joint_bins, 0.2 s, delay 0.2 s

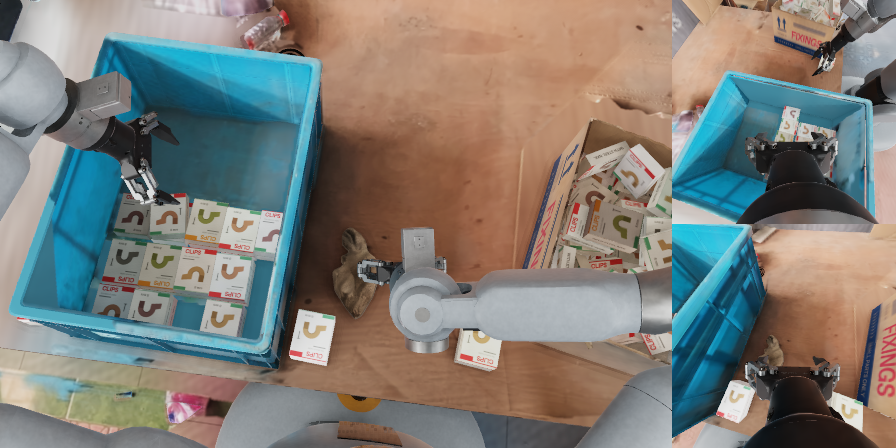R joints -145 -55 100 129 148 2 73, 399 -39 150, 46 9 -88, 16 -99 -2, 102. L joints 91 29 -56 -90 -53 21 76, 454 323 312, 8 -39 -92, -98 -21 0, 102. Camera 82 34 1177, 34 4 -94, 11 -99 0

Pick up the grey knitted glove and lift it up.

125 119 127 124 131 134 130 255 128 129 129 128 127 128 128 255
